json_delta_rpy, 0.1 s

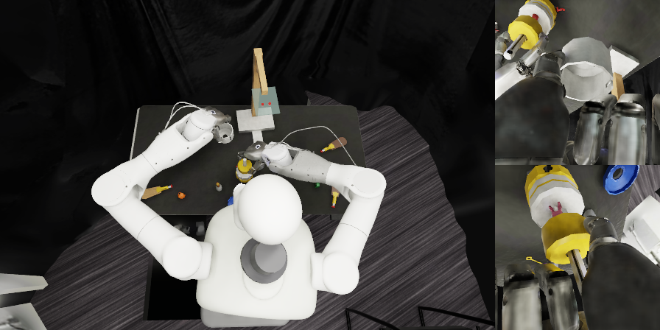R 413 72 152, -15 20 -97, -80 -60 0, 60, tips -48 -67 203, -46 -139 202, -17 -80 100, 3 -81 93, 21 -87 83. L 504 187 284, 1 -2 -100, 99 -16 1, 69, tips -44 65 201, -45 149 201, -13 80 100, 8 81 93, 26 87 83. Camera 1 43 1275, 35 2 -94, 9 -100 1

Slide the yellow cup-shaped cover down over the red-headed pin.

{"right": {"position": {"x": 0.2, "y": 0.0, "z": -2.7}, "grip": 0.18}, "left": {"grip": 0.26}}
